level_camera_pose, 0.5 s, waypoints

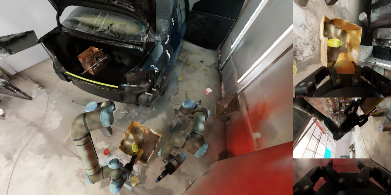R 122 1021 4, -81 -12 -57, -7 99 -11, 87. L -60 1133 170, 38 66 65, 26 -75 61, 60. Camera 1508, 3 77 63, 100 -4 0
R530755251419488443493599489087 L485783292538566565526425561060

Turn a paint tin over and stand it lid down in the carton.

L496794299518585549522448583020
